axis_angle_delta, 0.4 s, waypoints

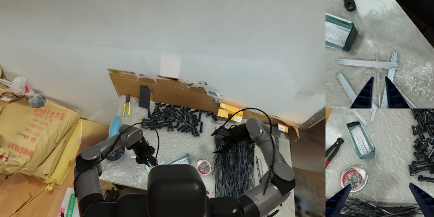R 394 -311 172, 2 59 -81, 100 -4 0, 98. L 320 56 60, -37 -34 -86, -68 74 0, 18. Camera -12 15 1313, 49 -3 -87, -4 -100 2

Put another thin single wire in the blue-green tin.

right position: 0.0 0.0 0.0
left position: 0.4 0.0 -4.0; rotation: 0.68 -0.67 0.29 1.9; gripper: 1.7
